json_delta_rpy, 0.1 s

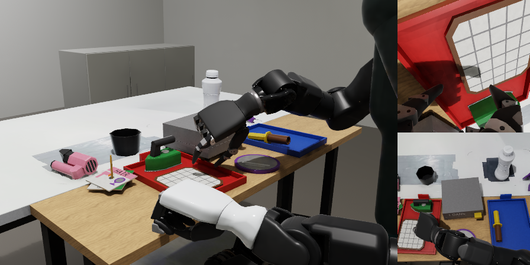R 375 171 35, 39 18 -90, 29 91 30, 54, tips 22 60 204, 18 131 202, 3 69 135, -20 76 137, -43 84 138. L 254 395 31, 79 8 -61, 57 24 78, 16, tips 7 93 183, 9 132 180, 20 97 133, 42 104 129, 65 111 125. Camera -164 746 349, 67 -68 -29, -72 -70 0

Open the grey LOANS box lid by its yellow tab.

{"right": {"position": {"x": 0.1, "y": -8.0, "z": 10.6}, "rotation": {"roll": -0.1, "pitch": -0.1, "yaw": -0.1}, "grip": 0.15, "thumb": {"thumb_x": -0.5, "thumb_y": 7.1, "thumb_z": -0.6}, "index": {"index_x": -0.5, "index_y": -8.6, "index_z": -1.3}}, "left": {"grip": 0.23}}
